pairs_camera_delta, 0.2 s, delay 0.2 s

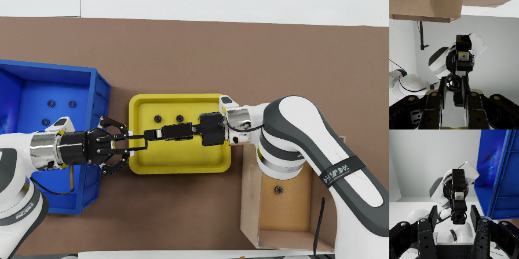R -100 14 560, -99 11 -5, -4 8 100, 55. L -121 30 567, 99 -8 8, -9 -99 12, 23. Camera 862, 4 -8 -100

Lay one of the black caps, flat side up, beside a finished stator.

R: rotation rx=+0.0 ry=+0.0 rz=+0.0 grip=-1 | L: position x=+1 y=-12 z=-8 rotation rx=+2.4 ry=+1.5 rz=-1.7 grip=-23
